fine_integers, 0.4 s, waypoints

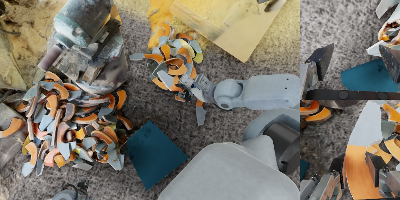R 344 -320 152, 62 17 -77, 25 -97 -1, 30. L 288 202 193, 9 -12 -99, 77 -61 15, 65. Camera 118 53 1448, 20 -20 -96, -71 -70 0
34399,-32012,15250,-28415,-3525,-10331,3011,28777,20228,19347,26931,12976,479,6485

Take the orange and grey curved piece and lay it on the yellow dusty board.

36979,-48523,14878,-29990,2543,-10875,0,28755,20225,19329,26945,12983,467,6472
